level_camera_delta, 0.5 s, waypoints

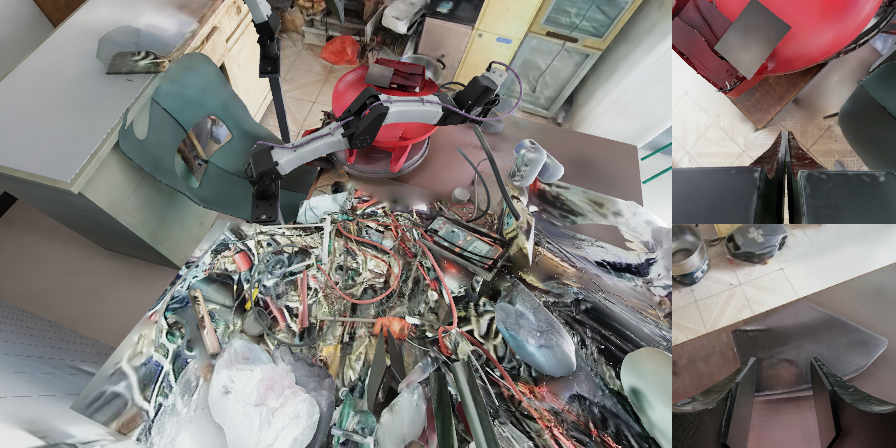R 459 749 797, 62 34 70, 74 1 -67, 44. L 18 567 973, 41 60 -69, -90 14 -41, 0. Camera 810, 0 89 45, 100 0 0

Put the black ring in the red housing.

R499507499499500501500 L506498501500499498500
